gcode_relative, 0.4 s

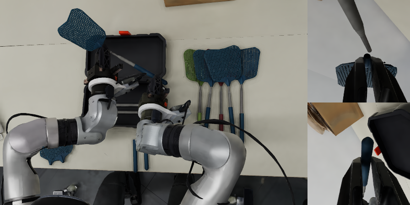R 368 -76 156, 91 0 -41, -36 49 -79, 12. L 434 47 211, 97 12 -19, -22 74 -63, 8. Camera 145 -201 864, 22 17 -96, 2 -98 -17

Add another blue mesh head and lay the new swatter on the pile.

T1 G91 G1 X0.0 Y0.0 Z0.0 A0.0 B0.0 C0.0 S0.0
T2 G91 G1 X-3.4 Y-6.2 Z-2.6 A0.0 B0.0 C0.0 S0.0
